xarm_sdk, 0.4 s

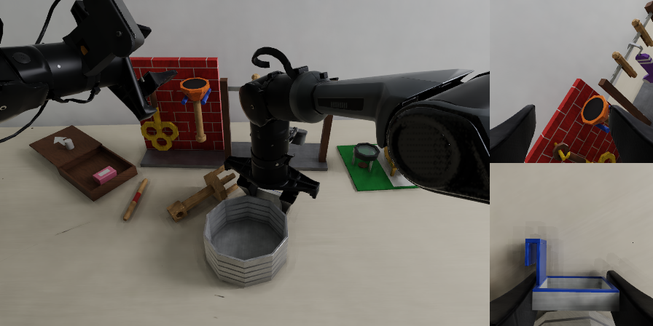R 430 -60 22, 9 -5 -99, -47 -88 0, 54. L 478 112 279, 83 -52 -21, -49 -50 -71, 64. Camera 5 -20 452, 78 1 -62, 0 -100 -2
right.set_servo_cartesian([430.2, -59.7, 22.3, 180.0, -5.9, -27.8])
right.set_gripper_position(457)
left.set_servo_cartesian([478.1, 112.1, 278.9, -106.5, -42.0, -110.8])
left.set_gripper_position(544)

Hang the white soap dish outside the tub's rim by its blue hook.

right.set_servo_cartesian([440.8, -71.0, 75.3, 183.4, -22.2, -9.6])
right.set_gripper_position(105)
left.set_servo_cartesian([466.9, 104.5, 265.2, -104.3, -21.1, -120.9])
left.set_gripper_position(542)
